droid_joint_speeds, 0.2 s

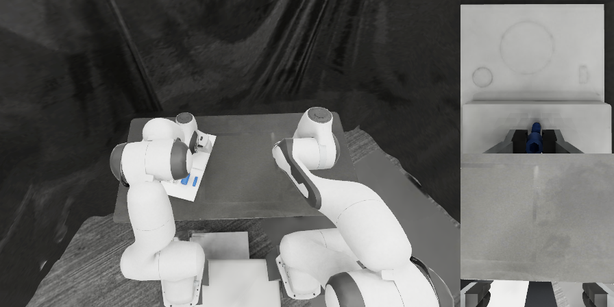R joints 1 -39 0 -158 1 120 46, 334 -243 316, 2 1 -100, -1 -100 -1, 78. L joints -2 31 -4 -125 4 156 55, 551 191 47, 0 0 -100, -33 -94 0, 12. Camera -95 38 1197, 47 -3 -88, -7 -100 -1

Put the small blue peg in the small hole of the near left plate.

[0.00, 0.00, 0.00, 0.00, 0.00, 0.00, 0.00, 0.00, 0.04, -0.25, -0.01, -0.08, -0.05, -0.17, 0.08, 1.00]
